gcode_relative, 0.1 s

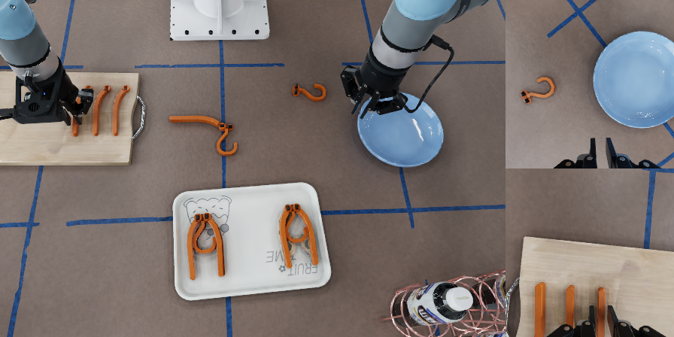R 373 -329 45, 0 0 -100, 4 -100 0, 21. L 422 279 129, 0 0 -100, 62 78 0, 17. Camera 857 -12 814, -41 8 -91, 7 100 6

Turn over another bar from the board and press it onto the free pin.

T1 G91 G1 X1.5 Y-1.4 Z-1.8 A0.0 B0.0 C0.0 S21.5
T2 G91 G1 X-1.2 Y-16.4 Z12.1 A-5.8 B-1.0 C4.8 S43.6
